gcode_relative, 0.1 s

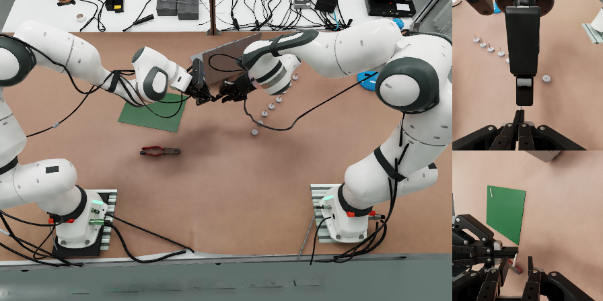R 412 -37 180, 0 71 -71, -2 -71 -71, 32. L 419 -2 165, -2 -71 -70, -100 1 1, 2. Camera -222 -25 1076, 40 -3 -91, -3 -100 2

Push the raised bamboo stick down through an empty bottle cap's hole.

T1 G91 G1 X0.2 Y0.3 Z-0.1 A0.0 B0.0 C0.0 S32.2
T2 G91 G1 X0.2 Y-0.5 Z0.1 A0.0 B0.0 C0.0 S0.0
